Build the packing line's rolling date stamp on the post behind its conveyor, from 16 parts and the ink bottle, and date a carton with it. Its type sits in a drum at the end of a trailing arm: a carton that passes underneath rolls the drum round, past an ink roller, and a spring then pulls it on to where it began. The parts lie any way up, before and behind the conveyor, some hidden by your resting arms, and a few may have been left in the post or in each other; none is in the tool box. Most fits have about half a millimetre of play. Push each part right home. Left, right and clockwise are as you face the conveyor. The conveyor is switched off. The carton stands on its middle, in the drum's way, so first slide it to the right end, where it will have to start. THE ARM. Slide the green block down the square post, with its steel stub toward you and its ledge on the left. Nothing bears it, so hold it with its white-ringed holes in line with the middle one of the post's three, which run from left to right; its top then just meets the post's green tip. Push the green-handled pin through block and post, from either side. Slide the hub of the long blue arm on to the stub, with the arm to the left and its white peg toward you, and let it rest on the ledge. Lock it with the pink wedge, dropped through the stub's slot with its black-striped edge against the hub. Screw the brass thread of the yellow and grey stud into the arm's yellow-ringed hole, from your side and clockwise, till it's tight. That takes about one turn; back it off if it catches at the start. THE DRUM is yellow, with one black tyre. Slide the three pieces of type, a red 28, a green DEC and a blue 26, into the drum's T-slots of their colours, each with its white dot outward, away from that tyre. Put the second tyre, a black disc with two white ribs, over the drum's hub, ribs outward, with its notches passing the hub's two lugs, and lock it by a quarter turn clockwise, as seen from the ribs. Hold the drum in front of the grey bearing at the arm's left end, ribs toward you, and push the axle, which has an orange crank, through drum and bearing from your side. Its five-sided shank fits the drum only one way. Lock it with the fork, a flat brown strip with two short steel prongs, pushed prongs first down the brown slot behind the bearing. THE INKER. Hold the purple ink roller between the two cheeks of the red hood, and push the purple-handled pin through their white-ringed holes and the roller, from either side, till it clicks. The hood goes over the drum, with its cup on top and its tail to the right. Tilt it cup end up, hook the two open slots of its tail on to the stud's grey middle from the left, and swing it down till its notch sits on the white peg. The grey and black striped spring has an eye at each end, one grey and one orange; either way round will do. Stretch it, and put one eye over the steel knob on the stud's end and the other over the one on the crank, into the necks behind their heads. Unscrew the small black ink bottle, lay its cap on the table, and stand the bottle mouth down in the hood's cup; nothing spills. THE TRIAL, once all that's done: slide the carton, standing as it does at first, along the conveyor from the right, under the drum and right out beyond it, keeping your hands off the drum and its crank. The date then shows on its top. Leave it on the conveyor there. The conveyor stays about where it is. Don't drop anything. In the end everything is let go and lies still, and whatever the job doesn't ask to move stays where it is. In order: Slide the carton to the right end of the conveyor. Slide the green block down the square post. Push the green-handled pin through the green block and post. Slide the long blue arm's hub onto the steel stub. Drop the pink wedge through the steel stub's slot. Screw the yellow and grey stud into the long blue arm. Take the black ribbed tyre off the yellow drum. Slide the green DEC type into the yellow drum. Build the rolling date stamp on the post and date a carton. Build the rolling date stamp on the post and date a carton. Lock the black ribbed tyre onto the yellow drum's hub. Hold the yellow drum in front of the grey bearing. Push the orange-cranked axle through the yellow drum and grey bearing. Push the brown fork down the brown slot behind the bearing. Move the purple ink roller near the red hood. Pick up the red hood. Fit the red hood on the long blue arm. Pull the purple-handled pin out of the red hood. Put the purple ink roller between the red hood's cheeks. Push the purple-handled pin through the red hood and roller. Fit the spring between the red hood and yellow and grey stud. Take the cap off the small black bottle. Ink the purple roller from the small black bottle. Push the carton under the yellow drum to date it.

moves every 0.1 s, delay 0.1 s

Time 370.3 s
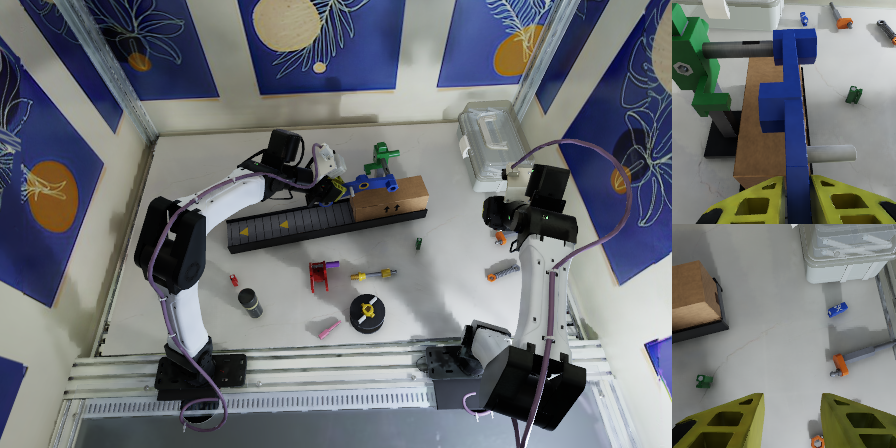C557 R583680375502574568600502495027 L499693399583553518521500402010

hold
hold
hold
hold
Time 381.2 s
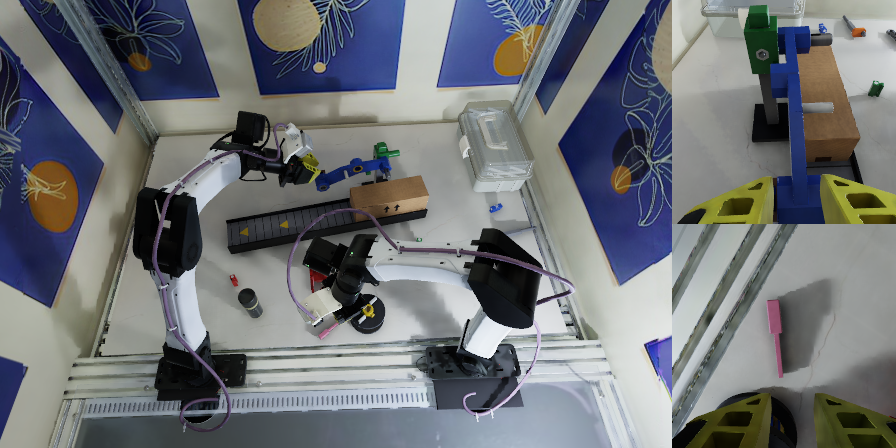C557 R492718328476596488443495582020 L483689412587546518520500402021

R506502493497499497500
R505501495498500498500
R503500497
R501500498
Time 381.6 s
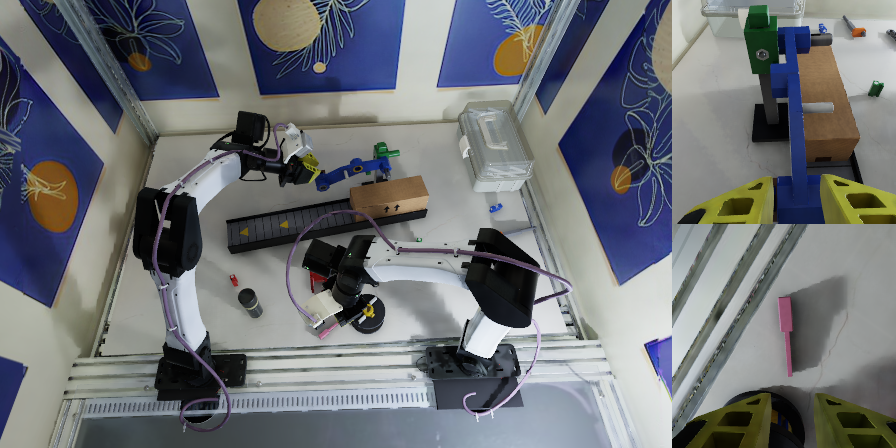C557 R493718327479597487442498581020 L483689412587546518520500402021

hold
hold
hold
hold
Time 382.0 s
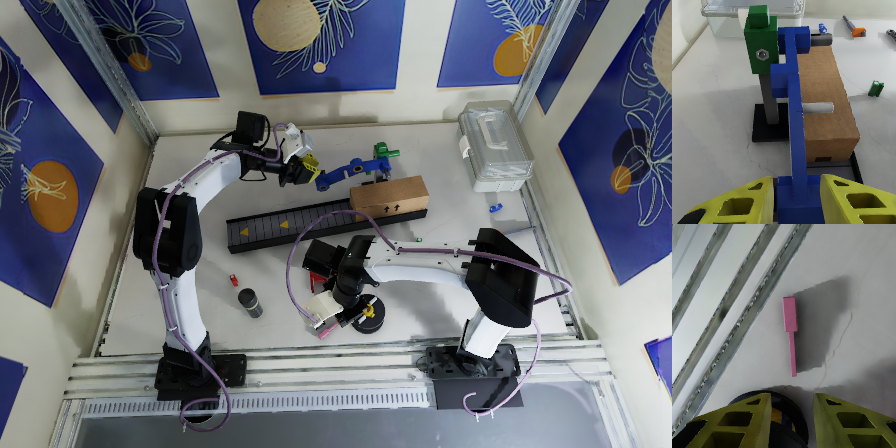C557 R493718326479597486442499581020 L483689412587546518520500402021

hold
R493504495504498494506
R487508490508496488506
R482513488513495483500
R486517491516497481500
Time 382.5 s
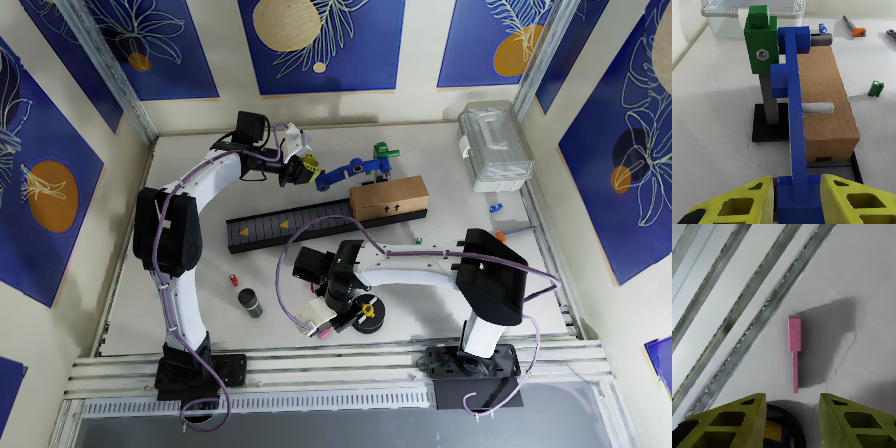C557 R489719322484598487436500577025 L483689412587546518520500402021

R497513500514501485500
R505515508511503489500
R509515512509505493500
R507517511507504495500
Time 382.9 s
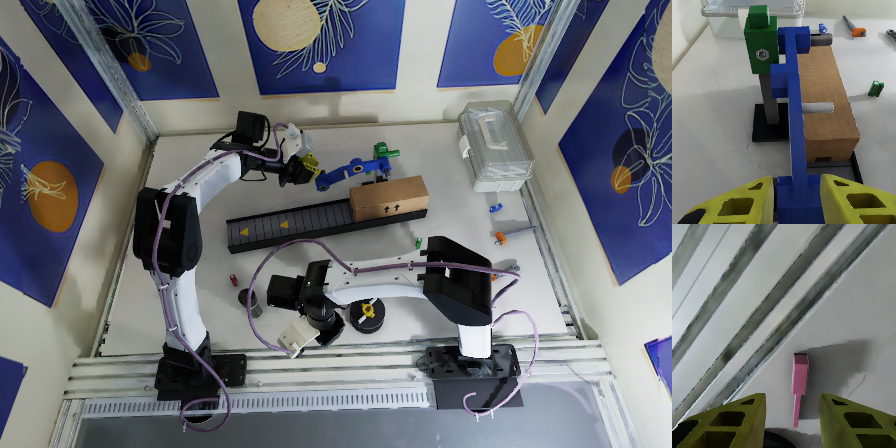C557 R485724318496600495433501574025 L483689412587546518520500402021

R506518509506504496500
R505516508505503497500
R505516508505503498500
R505517507505502498500
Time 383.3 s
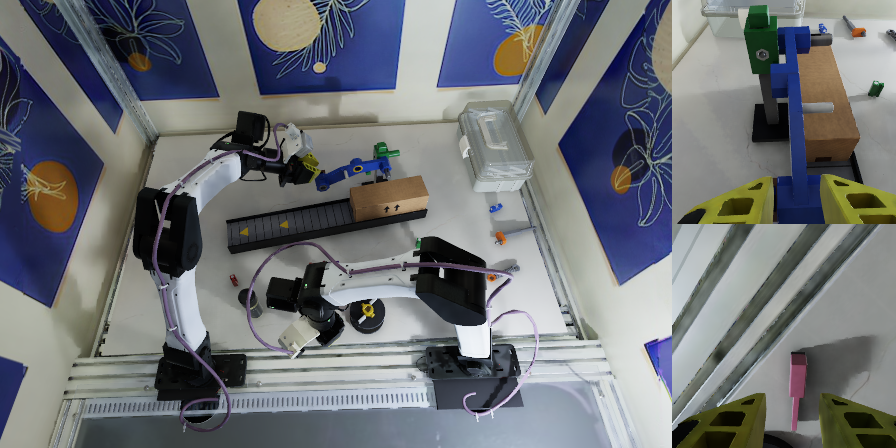C557 R485726319498600497434502575025 L483689412587546518520500402021

R505518507505502498500
R505519507505502498500
R504518507505502498500
R505515507505502498500
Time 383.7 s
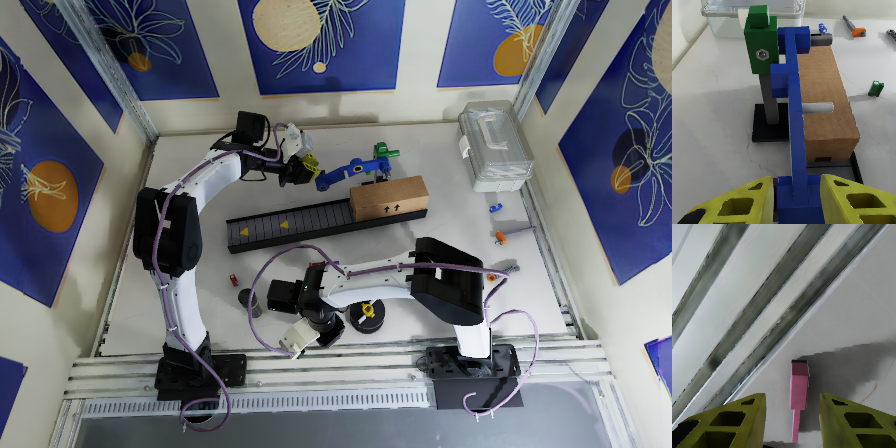C557 R485729319499600497434502575025 L483689412587546518520500402021

R504512506504502499500
R505510506504502499500
R506509506504502498500
R506508506505502498500
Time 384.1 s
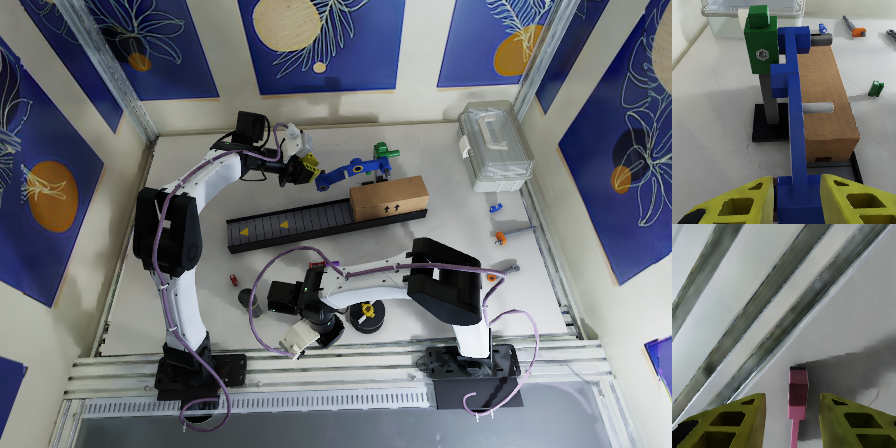C557 R485730319498600497434501575025 L483689412587546518520500402021

R506508507505502498500
R505507506504502498500
R503505504503502499500
R500503502
